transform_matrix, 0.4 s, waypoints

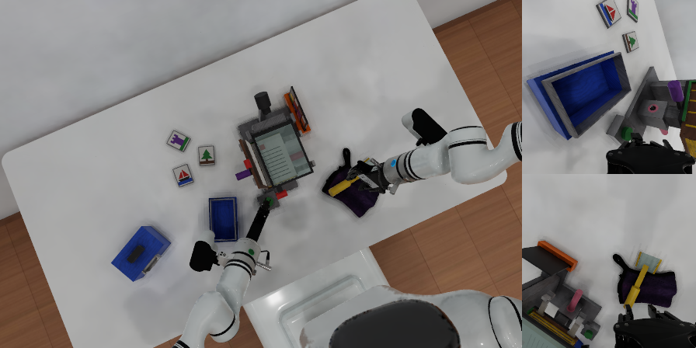R 262 -174 103, 10 32 -94, -85 -47 -25, 32. L 304 44 55, 46 -53 -71, 47 -54 70, 0. Camera 275 76 1087, 10 -6 -99, -44 -90 1
right matrix: 0.519 -0.849 0.098 0.262 -0.824 -0.465 0.324 -0.174 -0.230 -0.249 -0.941 0.103; gripper: 0.032
left matrix: 0.753 0.468 0.462 0.304 0.658 -0.536 -0.528 0.044 0.001 0.702 -0.712 0.055; gripper: 0.000

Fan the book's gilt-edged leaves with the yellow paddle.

right matrix: 0.209 -0.978 -0.012 0.272 -0.975 -0.209 0.080 -0.160 -0.081 -0.005 -0.997 0.092
left matrix: 0.753 0.467 0.463 0.304 0.658 -0.536 -0.529 0.043 0.001 0.703 -0.711 0.055
